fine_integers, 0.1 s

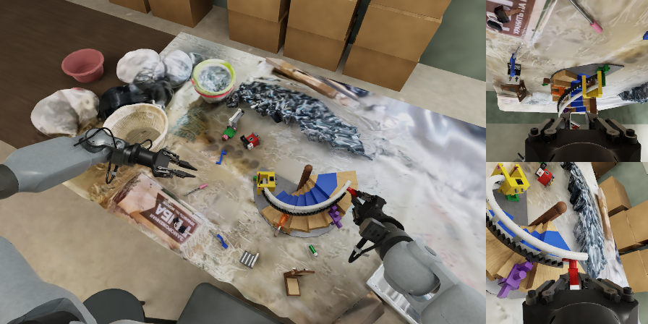R 600 -170 198, 71 35 -61, 69 -17 70, 15. L 470 297 166, 28 -89 -36, 95 30 0, 25. Camera 135 -39 949, 47 23 -85, 44 -90 0
60019,-16999,19766,18512,18194,12128,1511,47014,29705,16646,12075,16394,-8235,2468

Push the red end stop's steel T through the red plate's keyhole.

59682,-17202,19533,16999,17248,12748,0,47013,29704,16645,12076,16389,-8226,2535
